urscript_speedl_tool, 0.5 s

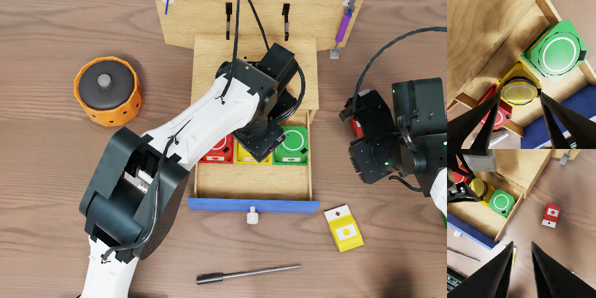R 220 762 281, -22 91 36, 88 2 48, 27. L 41 841 333, 7 100 6, 68 -1 -73, 63. Camera 915, -2 94 35, 100 2 0

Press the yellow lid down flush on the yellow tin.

speedl(in_tool([0.000, 0.000, 0.000, 0.00, 0.00, 0.00]), a=5) # right
rq_move(182) # right
speedl(in_tool([0.011, 0.001, -0.036, 0.02, 0.10, 0.00]), a=5) # left
rq_move(75) # left
